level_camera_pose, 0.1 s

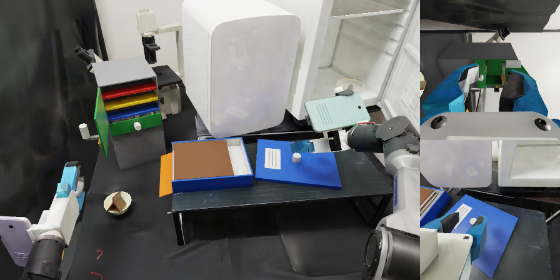R 257 519 645, -25 59 77, 95 -1 32, 49. L -335 522 543, -19 0 98, 0 -100 0, 42. Camera 744, 0 61 79, 100 1 0
R564630411475559577595499532049 L416631386481500598500400500042

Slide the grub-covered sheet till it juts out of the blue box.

R564629411475559577595499532050
